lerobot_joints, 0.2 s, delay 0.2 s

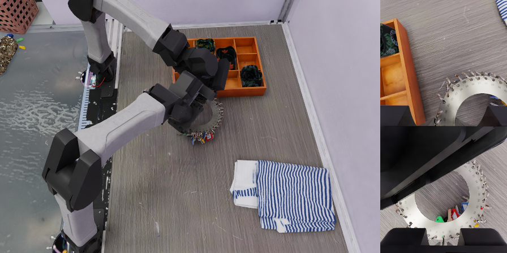R joints 47 112 91 -45 1 2, 295 8 85, 30 28 -91, 70 -72 1, 10. L joints -30 102 76 -33 -11 -7, 368 124 86, 54 -9 -84, -31 -95 -10, 28. Camera 291 -361 832, 3 45 -89, 100 -7 0
{"right_j1.pos": 47.2, "right_j2.pos": 111.9, "right_j3.pos": 91.4, "right_j4.pos": -45.0, "right_j5.pos": 1.3, "right_j6.pos": 2.4, "right_grip.pos": 13, "left_j1.pos": -30.2, "left_j2.pos": 101.9, "left_j3.pos": 76.2, "left_j4.pos": -32.9, "left_j5.pos": -11.5, "left_j6.pos": -7.2, "left_grip.pos": 38}

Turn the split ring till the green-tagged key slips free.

{"right_j1.pos": 47.2, "right_j2.pos": 111.8, "right_j3.pos": 89.9, "right_j4.pos": -43.3, "right_j5.pos": 1.2, "right_j6.pos": 1.9, "right_grip.pos": 16, "left_j1.pos": -30.2, "left_j2.pos": 101.9, "left_j3.pos": 76.1, "left_j4.pos": -32.9, "left_j5.pos": -11.5, "left_j6.pos": -7.4, "left_grip.pos": 0}
